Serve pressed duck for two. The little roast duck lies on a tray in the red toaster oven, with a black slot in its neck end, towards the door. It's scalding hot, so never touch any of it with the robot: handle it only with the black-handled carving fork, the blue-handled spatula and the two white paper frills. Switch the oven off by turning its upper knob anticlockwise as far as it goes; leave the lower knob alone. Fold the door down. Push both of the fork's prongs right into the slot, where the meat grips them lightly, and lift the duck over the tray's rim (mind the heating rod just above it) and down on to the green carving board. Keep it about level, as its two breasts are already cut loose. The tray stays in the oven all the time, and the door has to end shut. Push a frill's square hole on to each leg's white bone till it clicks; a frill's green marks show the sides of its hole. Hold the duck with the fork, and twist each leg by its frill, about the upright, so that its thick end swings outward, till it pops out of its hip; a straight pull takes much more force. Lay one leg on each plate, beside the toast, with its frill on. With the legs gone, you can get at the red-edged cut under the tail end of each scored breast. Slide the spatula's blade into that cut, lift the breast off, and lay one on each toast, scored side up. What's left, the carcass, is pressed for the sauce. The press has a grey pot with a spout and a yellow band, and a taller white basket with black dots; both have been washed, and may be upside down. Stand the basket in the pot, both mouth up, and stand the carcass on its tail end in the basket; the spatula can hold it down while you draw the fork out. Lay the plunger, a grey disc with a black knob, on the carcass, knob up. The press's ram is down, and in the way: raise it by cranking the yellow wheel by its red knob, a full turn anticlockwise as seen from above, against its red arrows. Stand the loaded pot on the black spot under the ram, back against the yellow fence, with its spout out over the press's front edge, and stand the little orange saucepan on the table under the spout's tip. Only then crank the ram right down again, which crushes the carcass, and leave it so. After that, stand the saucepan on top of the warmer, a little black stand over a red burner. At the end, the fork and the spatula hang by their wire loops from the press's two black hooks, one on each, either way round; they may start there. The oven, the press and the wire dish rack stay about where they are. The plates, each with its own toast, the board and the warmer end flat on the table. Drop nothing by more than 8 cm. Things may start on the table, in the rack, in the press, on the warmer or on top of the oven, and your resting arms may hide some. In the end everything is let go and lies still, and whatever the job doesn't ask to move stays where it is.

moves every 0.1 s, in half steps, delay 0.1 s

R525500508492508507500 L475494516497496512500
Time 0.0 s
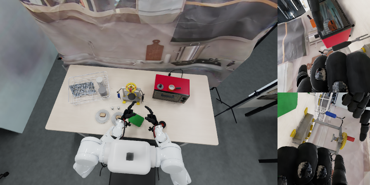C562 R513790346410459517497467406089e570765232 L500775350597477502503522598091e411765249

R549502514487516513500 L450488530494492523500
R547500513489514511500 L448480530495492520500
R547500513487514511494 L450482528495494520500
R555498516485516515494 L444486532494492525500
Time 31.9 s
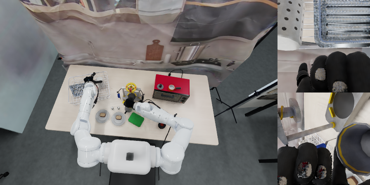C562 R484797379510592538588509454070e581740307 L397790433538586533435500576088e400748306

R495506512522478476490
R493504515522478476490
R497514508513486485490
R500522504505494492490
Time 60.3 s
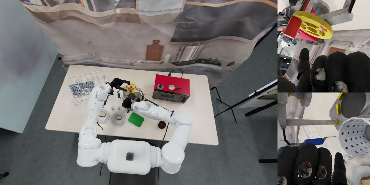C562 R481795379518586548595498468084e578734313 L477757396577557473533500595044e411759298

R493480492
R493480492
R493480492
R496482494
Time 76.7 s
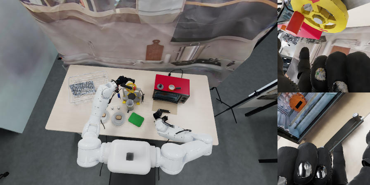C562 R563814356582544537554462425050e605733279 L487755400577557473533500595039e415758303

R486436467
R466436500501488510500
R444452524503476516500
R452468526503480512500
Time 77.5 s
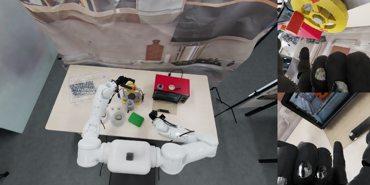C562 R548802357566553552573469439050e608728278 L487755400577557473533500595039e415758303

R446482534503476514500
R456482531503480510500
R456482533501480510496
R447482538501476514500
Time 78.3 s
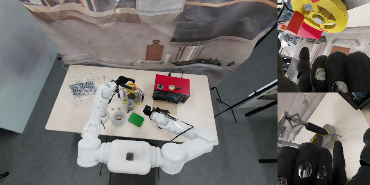C562 R529796368539561569591483463047e606728284 L487755400577557473533500595039e415758303

R458482533501482510500
R452482534501478512500
R458482533503480512500
R479490520502490506500
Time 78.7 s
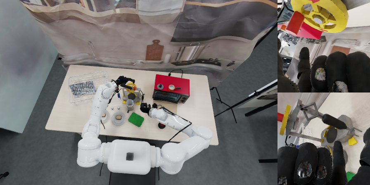C562 R517793375520564574598492480047e603730290 L487755400577557473533500595039e415758303

R481492517500492504500
R475492516500490506500
R477488518502492506500
R483492513500492504500
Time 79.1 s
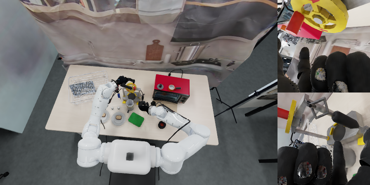C562 R513792378513564576599496487047e601730293 L487755400577557473533500595039e415758303

R485492511500494504500
R489492513502496504500
R489494509500494504500
R489494509500494502500
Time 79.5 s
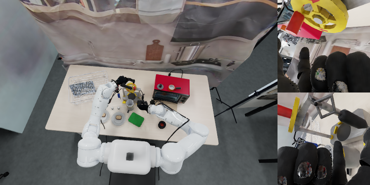C562 R510791380507564576600498492047e599731295 L487755400577557473533500595039e415758303

R489492511500496502500
R490492507
R496494504
hold
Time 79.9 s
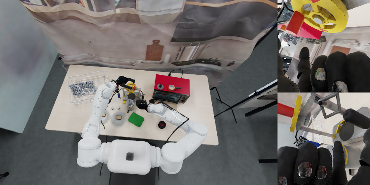C562 R508790381505564576600499494047e598731296 L487755400577557473533500595039e415758303

hold
hold
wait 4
R511514515
R522526530
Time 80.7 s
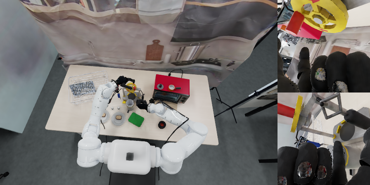C562 R508790382504564577600500494047e598731296 L487755400577557473533500595039e415758303

R525532534498502498500
R518530527
R508522522
R505520520
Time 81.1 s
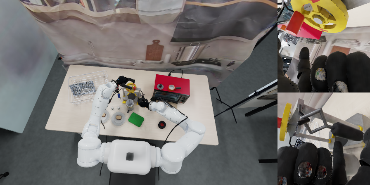C562 R511795388505565576600499494047e595733299 L487755400577557473533500595039e415758303

R501512510500502500460
R502506502500502500460
R500502500500500500484
R500502498500500500486
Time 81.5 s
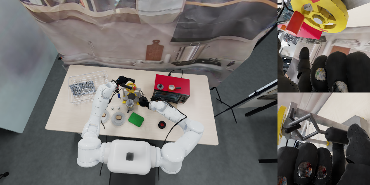C562 R512797390505565576600499493018e594734300 L487755400577557473533500595039e415758303

R500502498500500500486
R500502498500500500486
R505486490
R511472481
R512464471
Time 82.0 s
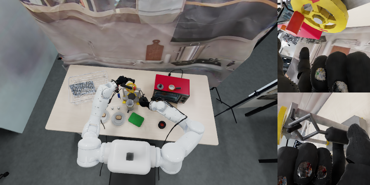C562 R513796389506565576600499493018e595733298 L487755400577557473533500595039e415758303

R513464463
R508456471
R501448486
R496440494
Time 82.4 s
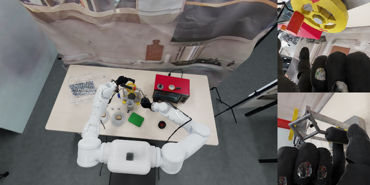C562 R516788384506565576600499493018e601729294 L487755400577557473533500595039e415758303

R497442492
R496464494
R496486496
R496498494
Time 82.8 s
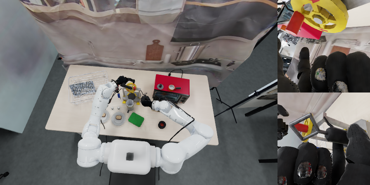C562 R516780383506565576600499493018e603726292 L487755400577557473533500595039e415758303

R496498494
R498500496
R498500496
R498500496
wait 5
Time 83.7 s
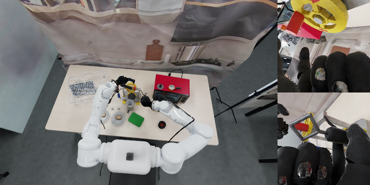C562 R516780383506565576600499493018e603726292 L487755400577557473533500595039e415758303

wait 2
R506492494485502509490
R511484489471504516490
R518476495469504518490
R520476499469504518490
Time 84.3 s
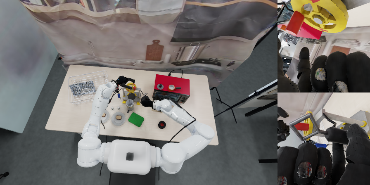C562 R516778380500575566599507492018e604725292 L487755400577557473533500595039e415758303

R524478498469506518490
R522478498469506520490
R520478499469504520490
R520480499469504520490
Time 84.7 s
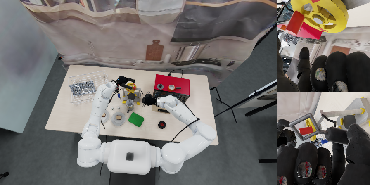C562 R519774377489588546597519487018e605723291 L487755400577557473533500595039e415758303

R520480499467504520490
R520480499467504518490
R518480501469506518490
R516480499469506520490
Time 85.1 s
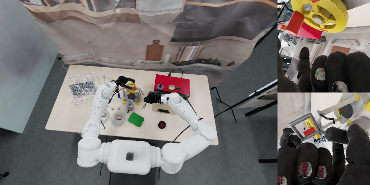C562 R521771376478594526594528480018e605723291 L487755400577557473533500595039e415758303

R514482497467504520490
R514484497467504520490
R512484497467506520490
R512486497467506518490
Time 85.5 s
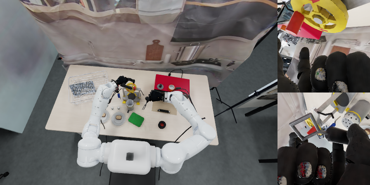C562 R523766374464593504589536470018e604723292 L487755400577557473533500595039e415758303

R510486495467506518490
R508486495467506518490
R508488497465506517490
R506488498465506517490
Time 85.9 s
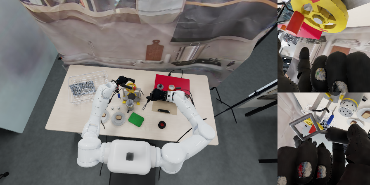C562 R524762371449584481581539456018e603724292 L487755400577557473533500595039e415758303

R504488498467508516490
R502490496465508515490
R500492496463506513490e501488508
R500492496465506513490e501482508
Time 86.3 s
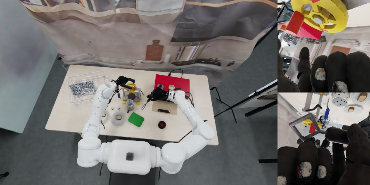C562 R524759370438570463574536443018e603725293 L487755400577557473533500595039e415758303

R498494496465508509490
R496494496462508507490
R490490495464508507490
R487490493464508507490
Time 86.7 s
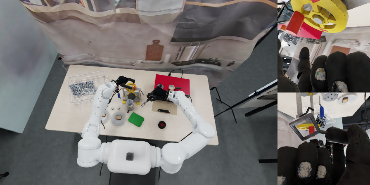C562 R523757369431552450568524430018e603722294 L487755400577557473533500595039e415758303

R485492493464508507490
R484492495464506505490
R482492495462508503490
R482490495464508503490
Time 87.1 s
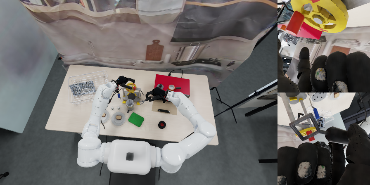C562 R521755368426536444563509423018e604720294 L487755400577557473533500595039e415758303

R481490493464508501490
R480490495464510501490
R480488495464510501490
R478488496464510499490
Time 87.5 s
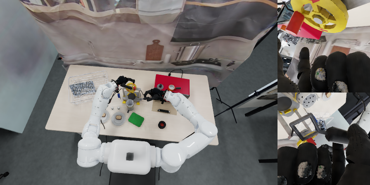C562 R516753368420516442556485418018e605717294 L487755400577557473533500595039e415758303

R478486498464512499490
R478484498464512499490
R488490497480506499490
R496494498
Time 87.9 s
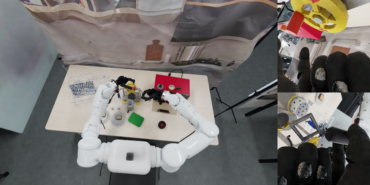C562 R512750368415503447549464420018e605715294 L487755400577557473533500595039e415758303

hold
hold
R492494501484506499490
R484488501470512498490
R480484499466512496490
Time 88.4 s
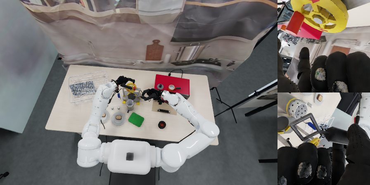C562 R511750368413498450546457422018e605714294 L487755400577557473533500595039e415758303

R480482499466512496490
R482480499466514496490
R482480499468514496490
R484480499468516494490
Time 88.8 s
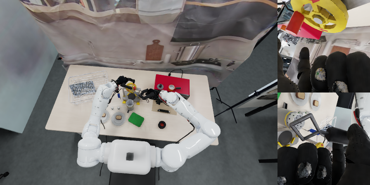C562 R507747368408489462536436432018e606712294 L487755400577557473533500595039e415758303

R484482501468516494490
R484482503469516494490
R486484503469518492490
R488484501469518492490
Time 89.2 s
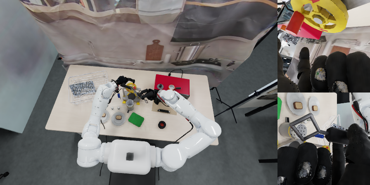C562 R505745369404485477525419447018e606709294 L487755400577557473533500595039e415758303

R490486501471518492490
R492490503471520490490
R494490502471522488490
R498494500473522488490
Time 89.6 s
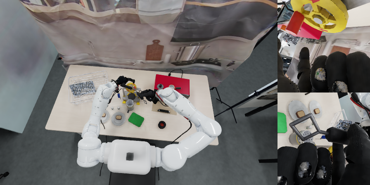C562 R504743369401488496512407465017e605708296 L487755400577557473533500595039e415758303

R502498500475522486490
R506504500477522484490
R510506501479522483490
R520516501483524481490
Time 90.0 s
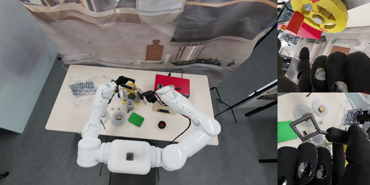C562 R505744369401500515498401483017e604706298 L487755400577557473533500595039e415758303

R526524498484526477490e496456506
R534536494486526475490e496448504
R544542497492524471490
R548550495496522470490
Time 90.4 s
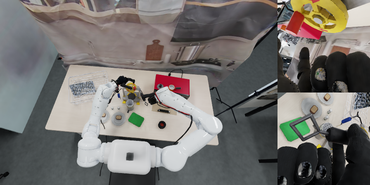C562 R511750369407518533480402497017e603700299 L487755400577557473533500595039e415758303

R548550493498520472490
R533538492499514480490
R533538492501512482490
R544546493503514480490e498486500
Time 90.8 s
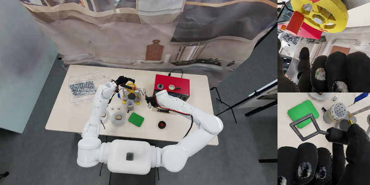C562 R520759368417534544463407502017e603697299 L487755400577557473533500595039e415758303

R543548491501514480490e498486500
R545548491502514478490
R545552491502512478490
R547556489502512478490
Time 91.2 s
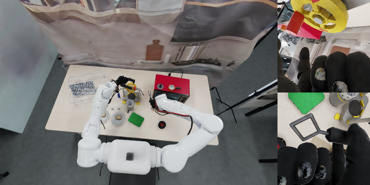C562 R530768367428544554450413505017e603696299 L487755400577557473533500595039e415758303

R547556489502512478490
R545556487502512478490
R547556489502512478490e489498515
R529538490501506486490e489488515
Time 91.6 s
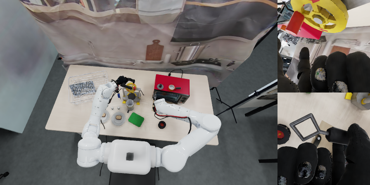C562 R539779365441553561438422508017e602698300 L487755400577557473533500595039e415758303

R534536494503506484490
R544544495505510482490
R551558490503512480490
R538540495501510486490e482492521
